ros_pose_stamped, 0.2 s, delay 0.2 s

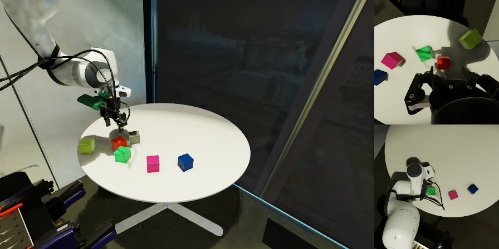R 512 212 116, -2 1 -100, -13 99 2, 89. Camera 212 -416 509, 72 51 -47, 61 -78 9
pose: {position: {x: 0.5125, y: 0.2119, z: 0.1164}, orientation: {x: 0.063, y: -0.998, z: -0.008, w: 0.009}}
gripper: {position: 0.0888}

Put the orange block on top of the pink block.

pose: {position: {x: 0.5218, y: 0.2145, z: 0.0985}, orientation: {x: 0.054, y: -0.999, z: 0.002, w: -0.001}}
